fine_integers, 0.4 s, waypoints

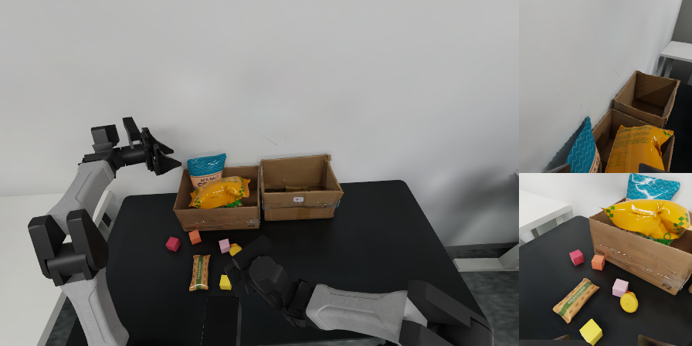R 235 36 179, 68 61 -41, 65 -76 -5, 74. L 541 270 324, 54 -81 -22, -83 -56 2, 73. Camera -76 -43 887, 70 4 -72, 2 -100 -4
23492,3577,17926,-22001,-7835,-14006,7390,54147,27028,32423,18315,-9594,14553,7326

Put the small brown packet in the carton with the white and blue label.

22417,9177,16453,-23959,-5621,-14152,7400,54194,27033,32109,18344,-9546,14475,7400
